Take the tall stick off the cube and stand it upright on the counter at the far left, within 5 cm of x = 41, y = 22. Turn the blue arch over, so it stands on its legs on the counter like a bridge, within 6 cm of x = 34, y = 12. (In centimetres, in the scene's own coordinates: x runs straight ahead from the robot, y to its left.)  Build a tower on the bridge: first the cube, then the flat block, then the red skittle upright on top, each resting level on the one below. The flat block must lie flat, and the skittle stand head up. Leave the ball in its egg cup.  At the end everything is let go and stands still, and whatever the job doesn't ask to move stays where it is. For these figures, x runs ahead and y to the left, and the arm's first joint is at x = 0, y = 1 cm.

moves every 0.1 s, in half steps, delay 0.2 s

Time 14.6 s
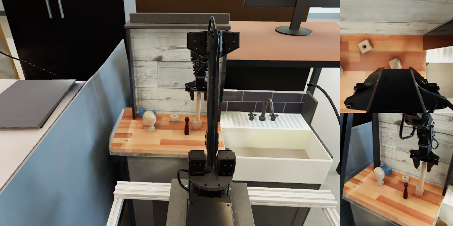C532 R529612452500597524400499504038

R500500502500500500477
R500500502500500500486
R502498502500500500486
R502500500500500500486
R498476508502502500490
R493450514504502498490
R461446524
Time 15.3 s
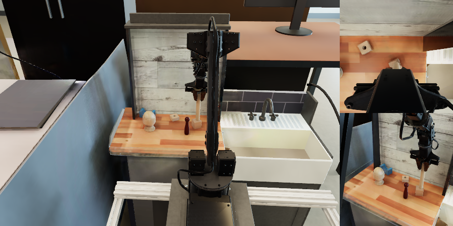C532 R529612452500597525400499504015

R428448536500500498490
R400464537
R384484530
R381508518498496498490
R379518512
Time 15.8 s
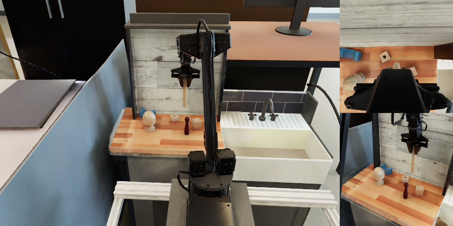C532 R511602460500597526400498506015

R384528498
R386534488
R399534475
R414536465
R436524463502496498490
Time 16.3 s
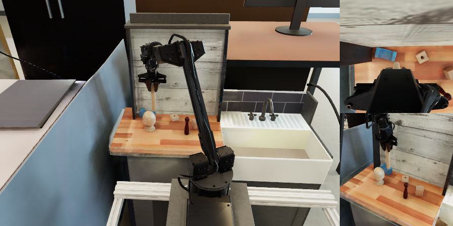C532 R485608461500597525400498505015

R452512463
R477522473
R495532490500498498490
R502520498
R506504502
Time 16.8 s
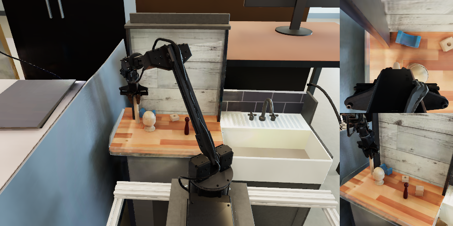C532 R472616452500597525400499503015

R506500502
R506498502
R506498502
R504498504
hold
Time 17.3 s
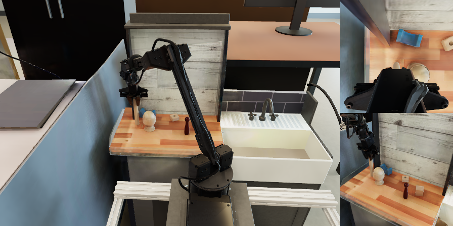C532 R472617452500597525400499503015

hold
R502506500
R500510500
R500512498
R500510498
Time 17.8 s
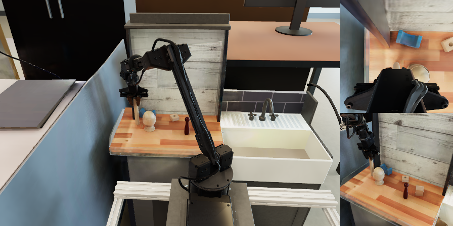C532 R472617452500597526400499503015

R502508498
R502504498
R502502500500500500523
R500502500500500500523
R500502500500500500517
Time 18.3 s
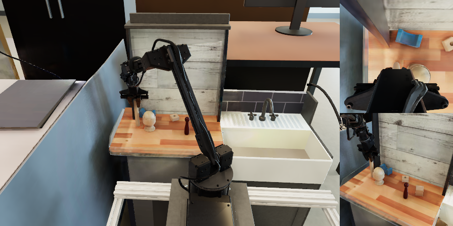C532 R472619452500597526400499503017

hold
hold
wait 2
R502482494
R503462490500502498500
R508444494500502500500
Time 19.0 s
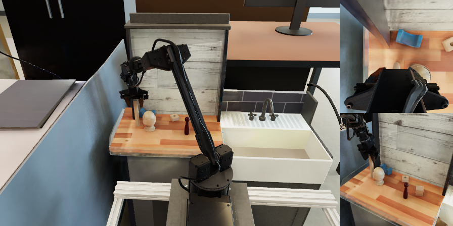C532 R472619452500597525400499503036

R514420503502502504500
R531436516504518502500
R553458529506534500500
R562498545506538500495
R565528556506536500495
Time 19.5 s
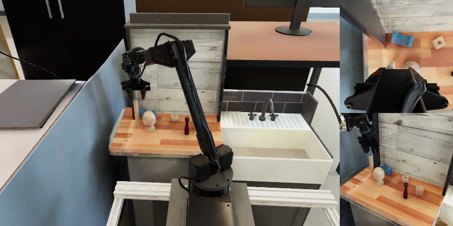C532 R476610452503597526401500510036

R545560552504520500493
R526590545
R508588534
R499578528500502500500
R499552520
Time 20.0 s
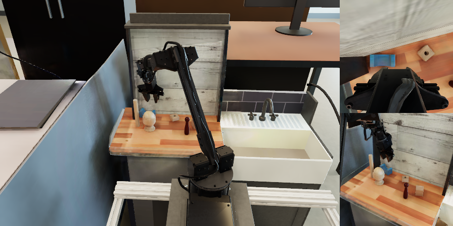C532 R487621463508596528405499530028

R503532514
R503510512
R502496508
R502494506
R500494508
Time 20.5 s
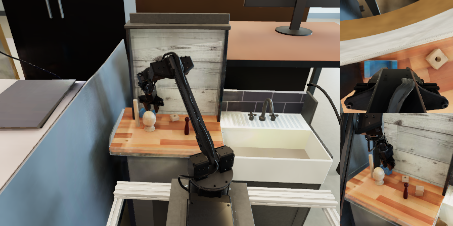C532 R487632465509596527404500529028

R502494506
R502494506
R502496504
R500496504
hold
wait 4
